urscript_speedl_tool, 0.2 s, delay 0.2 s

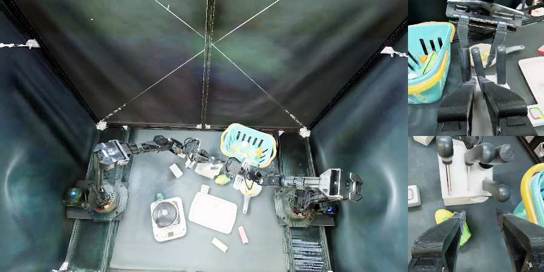R 146 1147 365, -63 62 47, 45 -20 87, 38. L 65 1113 394, 93 23 -30, -32 4 -95, 2. Camera 1258, 2 90 43, 100 -3 0

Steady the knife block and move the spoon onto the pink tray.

speedl(in_tool([-0.001, 0.000, 0.059, 0.00, 0.00, 0.00]), a=5) # right
rq_move(99) # right
speedl(in_tool([0.001, 0.002, 0.001, 0.00, 0.00, 0.00]), a=5) # left
rq_move(247) # left
